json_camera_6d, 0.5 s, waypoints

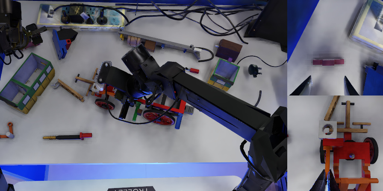R -74 -3 805, -57 18 81, 26 -89 38, 6. L -378 -173 898, -19 -12 97, 91 -39 13, 46. Camera 856, 6 -38 -92
{"right": {"position": [-0.074, -0.003, 0.805], "rotation": [-0.781, -0.427, -0.455, 0.264, -0.887, 0.379], "gripper": 0.006}, "left": {"position": [-0.378, -0.173, 0.898], "rotation": [-0.366, -0.912, -0.186, 0.912, -0.391, 0.126], "gripper": 0.046}}

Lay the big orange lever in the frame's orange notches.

{"right": {"position": [-0.084, -0.006, 0.807], "rotation": [-0.777, -0.429, -0.460, 0.264, -0.886, 0.380], "gripper": 0.000}, "left": {"position": [-0.378, -0.173, 0.898], "rotation": [-0.364, -0.913, -0.185, 0.912, -0.390, 0.127], "gripper": 0.046}}
